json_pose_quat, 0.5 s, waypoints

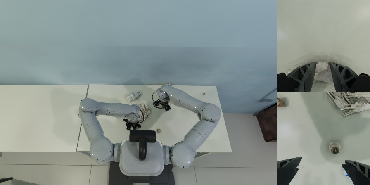R 412 -177 137, 4 -13 -99, 89 46 -3, 78. L 247 81 13, -19 7 -98, 37 93 0, 23. Camera -116 15 1334, 47 1 -88, 4 -100 1
{"right": {"position": [0.412, -0.177, 0.137], "rotation": [0.052, 0.518, 0.852, -0.047], "gripper": 0.078}, "left": {"position": [0.247, 0.081, 0.013], "rotation": [0.100, -0.189, -0.977, -0.019], "gripper": 0.023}}

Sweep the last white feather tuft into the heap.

{"right": {"gripper": 0.079}, "left": {"position": [0.279, 0.068, 0.014], "rotation": [0.083, -0.180, -0.980, -0.015]}}
